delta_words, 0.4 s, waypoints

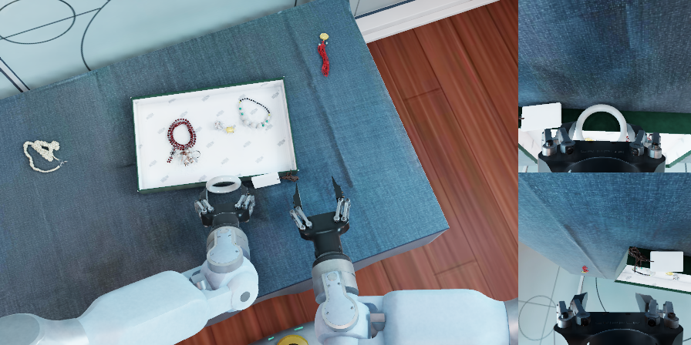R 110 1087 290, -10 37 92, -97 16 -17, 69. L -73 1151 299, -8 69 72, -99 1 -12, 72. Camera 1187, 0 96 28, 100 0 0

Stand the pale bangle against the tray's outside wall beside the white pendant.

R right 0 open 1 L right 1 down 1 away 2 tipaway 0 open 15
